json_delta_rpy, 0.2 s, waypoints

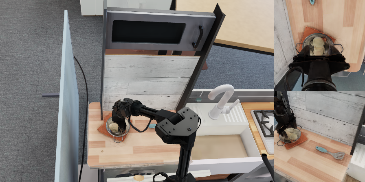R 274 147 70, 12 -4 -99, -99 7 -12, 49. Camera -196 252 913, 59 -17 -79, -11 -99 13

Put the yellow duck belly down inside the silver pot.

{"arm": {"position": {"x": -4.7, "y": 3.5, "z": 45.7}, "rotation": {"roll": 1.0, "pitch": -1.5, "yaw": -0.3}, "grip": 0.89}}
